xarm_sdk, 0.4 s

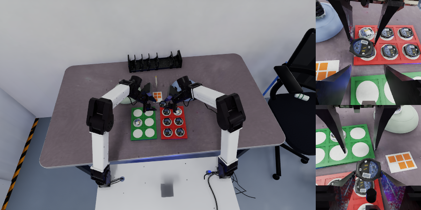R 390 -35 84, 12 69 -71, 98 -18 -1, 46. L 384 29 86, -7 -70 -71, -100 6 3, 60. Camera -169 34 919, 55 -2 -83, -6 -100 -1
right.set_servo_cartesian([390.3, -35.1, 84.4, -179.3, -44.6, 78.9])
right.set_gripper_position(443)
left.set_servo_cartesian([384.2, 29.4, 86.1, 177.6, -44.6, -91.9])
left.set_gripper_position(580)

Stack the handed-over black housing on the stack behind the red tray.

right.set_servo_cartesian([407.6, -86.9, 92.6, -179.6, -44.7, 70.8])
right.set_gripper_position(323)
left.set_servo_cartesian([388.0, 42.2, 90.7, 178.7, -44.4, -89.9])
left.set_gripper_position(589)
